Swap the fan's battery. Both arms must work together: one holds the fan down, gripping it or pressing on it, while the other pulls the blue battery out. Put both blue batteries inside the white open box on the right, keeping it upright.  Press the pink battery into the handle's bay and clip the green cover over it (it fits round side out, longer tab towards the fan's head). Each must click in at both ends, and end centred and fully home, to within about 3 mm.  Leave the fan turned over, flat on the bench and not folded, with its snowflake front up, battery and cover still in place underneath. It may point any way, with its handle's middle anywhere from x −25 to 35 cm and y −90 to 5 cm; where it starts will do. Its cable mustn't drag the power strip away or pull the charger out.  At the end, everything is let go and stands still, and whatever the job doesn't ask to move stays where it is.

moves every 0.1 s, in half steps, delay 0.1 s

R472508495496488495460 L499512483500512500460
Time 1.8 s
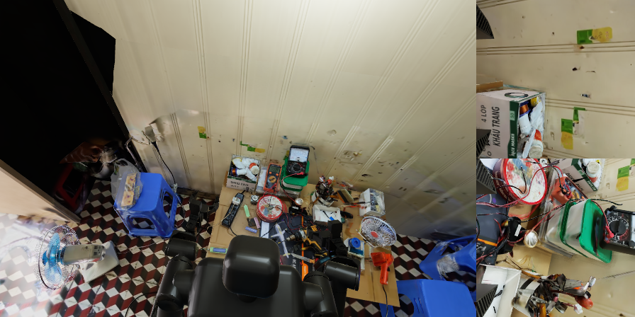C557 R603808358485557581599501517094e590795236 L470806396526525593596498474095e441801255

R443516487492478491460 L498522464500524500460
R443516487492480492460 L488528466498520501460e429470476
R443518487492480492460 L488528466500520500477e426468479
R435520486492476491474 L490530461501526502492
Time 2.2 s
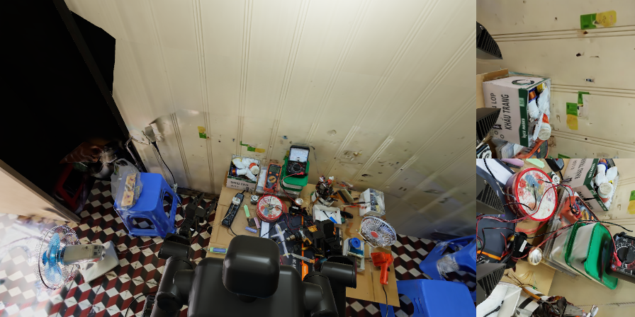C557 R594810356479561576596498528057e595793235 L471808391538524589592497462058e432798251

R443518487492478492484 L490532465499520503500
R444518487492478491494e546482511 L488528466501520502500
R437520485491476489500 L492528460500526500500
R443516487492478492500 L489528468498520501500
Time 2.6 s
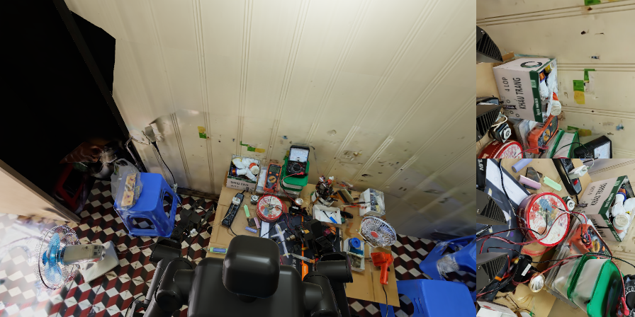C557 R581814353471568568589493545033e604789236 L470813382556523580582498443051e423792248

R443514487492478492500 L489526468500520500500
R436518488492476491500 L493528462500524500500
R441514490494480492500 L489528468499520503500
R441514488494480492500 L490524467500520500500
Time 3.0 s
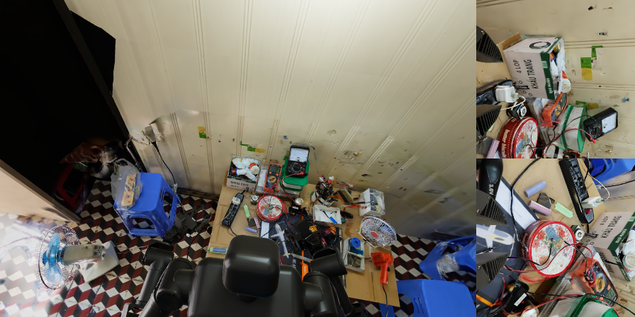C557 R569818351466574558580491559033e612787243 L469818374568523569572498430051e417789247

R434516487492478492500 L491526463500524500500
R439516489492478492500 L490528467498520501500
R436516488492478492500 L491524469500520500500
R434518487492478492500 L492524466502524499500
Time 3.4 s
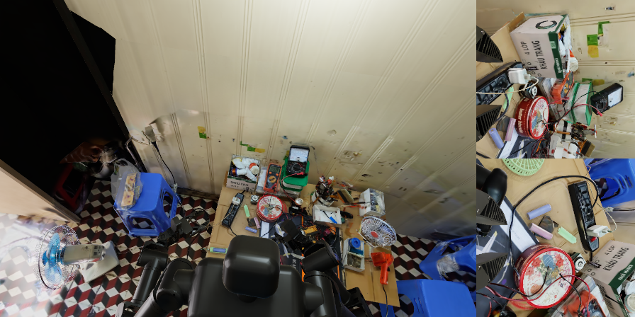C557 R557821348462579549570490570033e616787254 L468823367579522557559498419051e413787249

R435516486494480492500 L493526468500522500500
R436518488494480492500 L494524470500520500500
R431520486492478492500 L495524467500522500500
R438518487491480489500e525458626 L495524467500522500500
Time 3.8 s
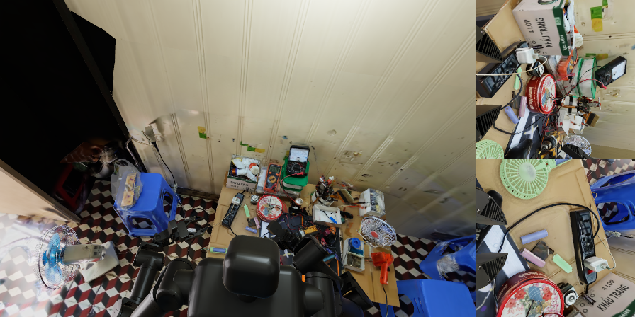C557 R542825345459582539558490581033e616787269 L467827359588522543544498410051e411786252

R441516490492482486500e517450643 L495522467502522499500
R436514492492480486500e496454649 L495524467502522499500
R424514489492476486500e475460645 L493524468500522500500
R420516490492476486500e456470632 L493524468500522500500
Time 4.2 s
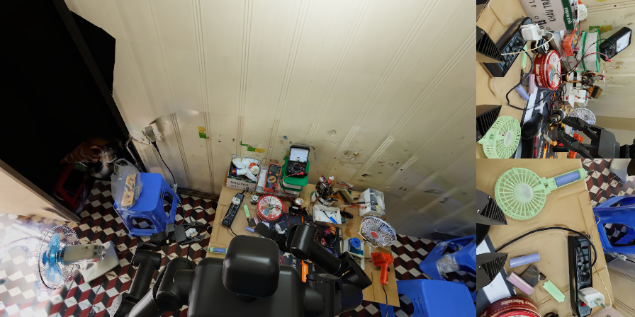C557 R530829342459586530547492588033e616783287 L466832351594521527528499404051e410787257

R430520495495478487500 L495522467500522500500
R435522491493480490500 L496524469500522500500
R461514490496488495500 L497514484500512500500
R463512494498490494500 L497514484500512500500
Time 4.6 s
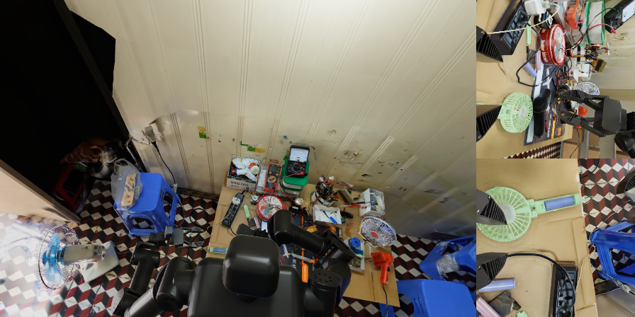C557 R516832339461590520533494594033e606779308 L465836345597521512513499401051e409788262

R446518490494484492500e447484555 L496518471502520499500
R431520486492480492500e435480562 L496522469502522499500
R465514495498490494500 L497514484500512500500
R465514493498490494500 L502518488500508500500
